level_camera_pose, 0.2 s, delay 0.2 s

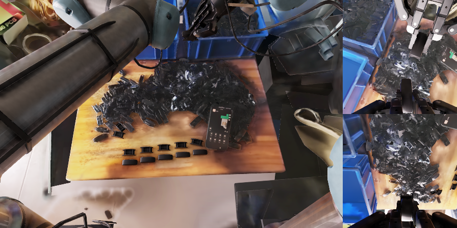R 70 469 511, -53 85 -2, 4 0 -100, 19. L -25 485 499, 31 94 13, 37 0 -93, 19. Camera 753, 2 89 46, 100 -2 0
R517617378447585498504500400019 L494621375531594513537500407019

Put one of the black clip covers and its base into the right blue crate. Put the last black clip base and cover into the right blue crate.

R539632412448585497504500400000 L494621375531594513537500407000
